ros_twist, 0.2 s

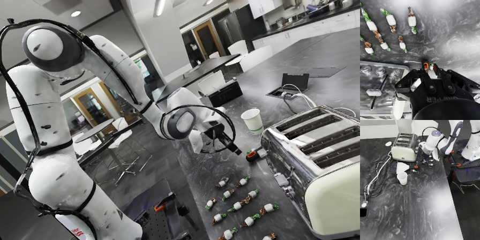R 527 48 81, 30 -6 -95, 21 98 1, 34. Camera 309 -533 512, 13 94 -31, 84 -27 -47

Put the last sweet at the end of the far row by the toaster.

twist: {linear: {x: 0.039, y: 0.082, z: -0.015}, angular: {x: -0.01, y: -0.05, z: 0.03}}
gripper: {position: 0.034}
